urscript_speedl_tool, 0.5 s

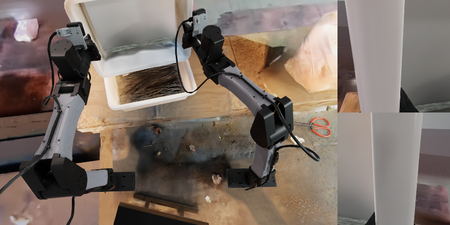R 63 544 557, -41 10 91, 91 6 40, 12. L -300 516 466, -8 21 97, 100 -2 8, 12. Camera 856, -1 94 33, 100 1 0

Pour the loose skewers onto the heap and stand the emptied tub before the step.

speedl(in_tool([-0.025, -0.009, 0.023, 0.01, 0.59, -0.09]), a=5) # right
rq_move(255) # right
speedl(in_tool([-0.024, -0.014, 0.002, 0.02, 0.54, 0.10]), a=5) # left
rq_move(255) # left
